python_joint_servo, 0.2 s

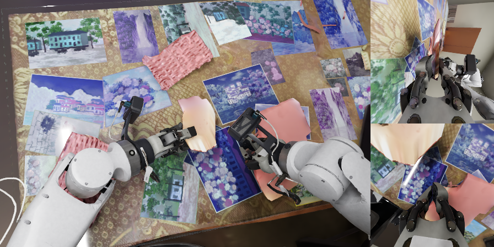R joints -72 -48 49 -120 -54 5 66, 344 -103 64, 35 36 -87, 71 -71 0, 0. L joints 82 -60 -58 -93 -17 -2 -33, 375 29 92, 42 -86 -28, 12 -25 96, 10. Camera 155 185 853, 30 -18 -94, -4 -98 18
right.servo_j([-1.254, -0.830, 0.851, -2.086, -0.941, 0.088, 1.150])
right.gripper.move(0.000)
left.servo_j([1.424, -1.055, -1.006, -1.630, -0.295, -0.029, -0.582])
left.gripper.move(0.010)

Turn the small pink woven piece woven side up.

right.servo_j([-1.267, -0.805, 0.865, -2.108, -0.928, 0.089, 1.153])
left.servo_j([1.425, -1.055, -1.007, -1.631, -0.296, -0.029, -0.582])
left.gripper.move(0.000)
